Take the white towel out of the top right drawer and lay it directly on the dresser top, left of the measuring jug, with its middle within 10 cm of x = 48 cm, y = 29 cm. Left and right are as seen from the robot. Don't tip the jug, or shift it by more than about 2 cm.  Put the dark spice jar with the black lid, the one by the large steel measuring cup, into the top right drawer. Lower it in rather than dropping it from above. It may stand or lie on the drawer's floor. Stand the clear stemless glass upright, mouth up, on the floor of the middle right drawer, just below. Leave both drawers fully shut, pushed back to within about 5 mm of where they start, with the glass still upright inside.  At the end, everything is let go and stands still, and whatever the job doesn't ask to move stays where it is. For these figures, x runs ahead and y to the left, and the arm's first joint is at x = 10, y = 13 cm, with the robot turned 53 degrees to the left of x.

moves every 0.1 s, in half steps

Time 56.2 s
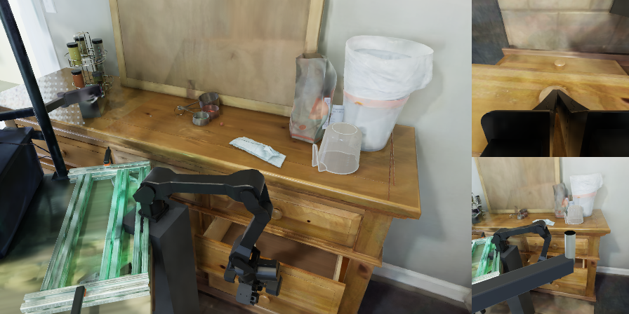C534 R520745421525592531409512539000

R527500565508500498500
R528500567508500498500
R527500565506498499500
R525500564506498499500
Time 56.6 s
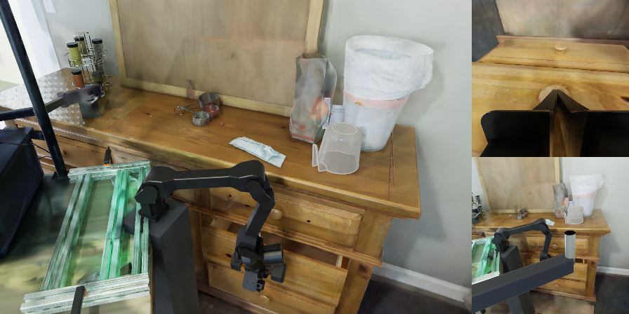C534 R526745434527590535409511539000

R525500556505498497500
R521500550505500497500
R517500543
R515500535504500499500
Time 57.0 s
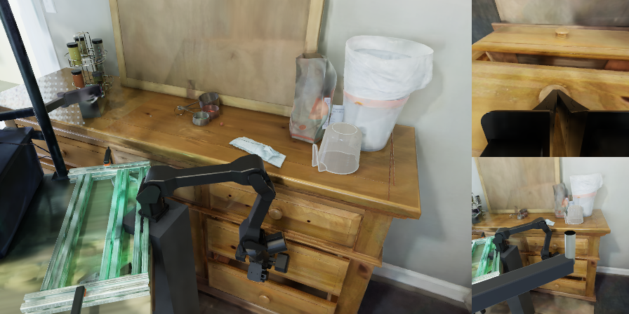C534 R530745443528588538409512540000

R507500519
R503500505
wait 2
R501500504
R503500503
R501500506
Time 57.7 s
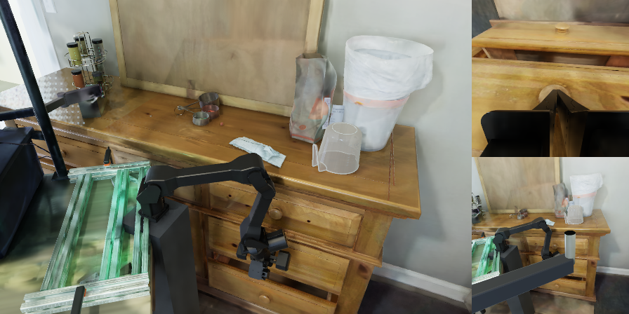C534 R531745445528588539409511540000

R504500507
R502500508
R504500507
R502502508
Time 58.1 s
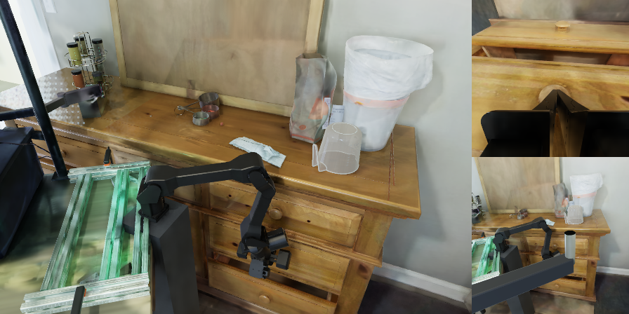C534 R531745446528588539409511540000

R504500507
R504500507
R500500500
R500500500
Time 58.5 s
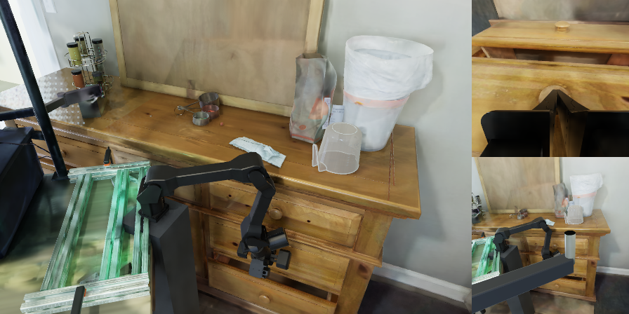C534 R531746446528588538409511540000

hold
hold
R491492480500500500514
R480486456498500500509
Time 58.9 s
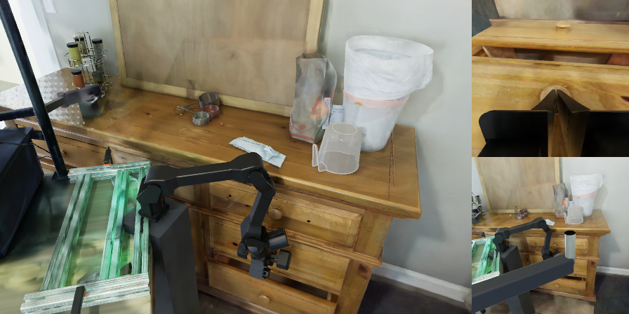C534 R531745444528588539409512540008

R475474444497500503525
R473470445495500503512
R475468451493500504529
R480466454492500502516
